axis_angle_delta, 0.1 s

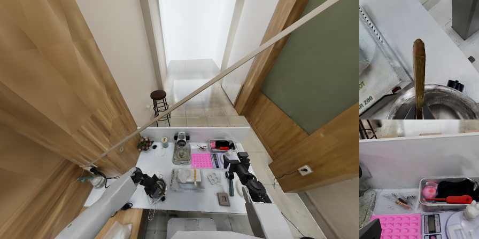R 447 -241 357, 92 2 -38, 1 -100 -3, 89. L 311 220 180, -18 -56 -80, -78 58 -23, 6. Base. Camera 160 58 978, 71 3 -70, 0 -100 -4

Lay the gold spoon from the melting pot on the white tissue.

left position: 2.0 0.2 3.5; rotation: 0.49 -0.87 -0.09 2.6; gripper: 0.0
base: 0.0 0.0 0.0
